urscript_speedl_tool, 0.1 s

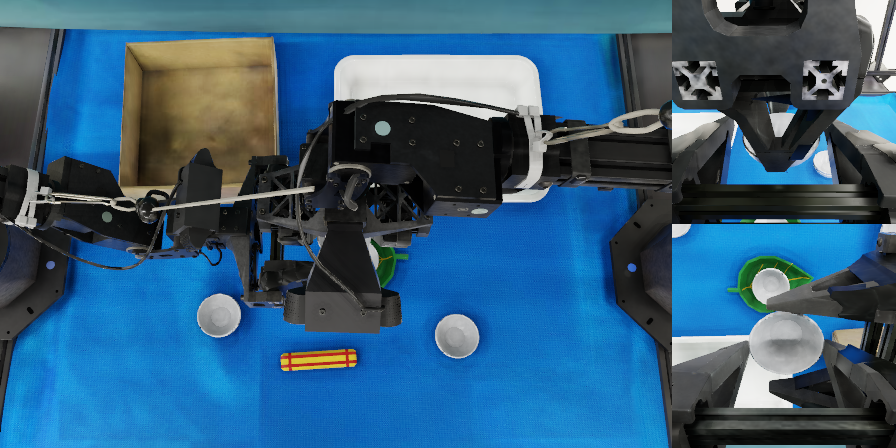R 9 578 165, 0 100 -1, -100 0 3, 55. L 10 585 164, 100 -1 -1, -1 1 -100, 67. Camera 798, 0 96 28, 100 0 0

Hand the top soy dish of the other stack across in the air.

speedl(in_tool([0.000, 0.000, 0.000, 0.00, 0.00, 0.00]), a=5) # right
rq_move(204) # right
speedl(in_tool([0.005, -0.001, -0.001, 0.00, 0.00, 0.00]), a=5) # left
rq_move(22) # left
